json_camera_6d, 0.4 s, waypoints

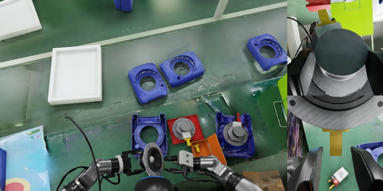R 90 268 885, -93 13 35, 7 -86 51, 31. L 1 243 850, 91 -3 42, -14 -96 26, 52. Camera 1167, 0 -42 -91
{"right": {"position": [0.090, 0.268, 0.885], "rotation": [-0.370, -0.498, -0.784, 0.072, -0.857, 0.510], "gripper": 0.031}, "left": {"position": [0.001, 0.243, 0.850], "rotation": [-0.391, 0.293, 0.873, -0.144, -0.956, 0.256], "gripper": 0.052}}

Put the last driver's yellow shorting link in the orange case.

{"right": {"position": [0.080, 0.270, 0.888], "rotation": [-0.373, -0.491, -0.787, 0.072, -0.861, 0.503], "gripper": 0.030}, "left": {"position": [0.001, 0.243, 0.850], "rotation": [-0.392, 0.295, 0.872, -0.146, -0.955, 0.258], "gripper": 0.011}}
